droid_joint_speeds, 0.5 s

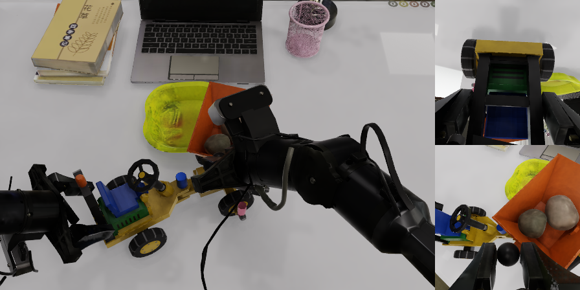R joints 29 85 -66 18 27 -6, 342 -49 197, 51 49 -71, 53 -83 -19, 22. L joints -2 92 -46 -63 47 -78, 308 148 109, 36 -63 -69, 87 49 0, 66. Camera 6 -37 726, 56 -1 -83, -1 -100 0

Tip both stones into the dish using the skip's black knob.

[-0.07, -0.03, 0.04, 0.02, 0.00, -0.03, 0.87, 0.00, 0.00, 0.00, 0.00, 0.00, -0.01, 0.34]
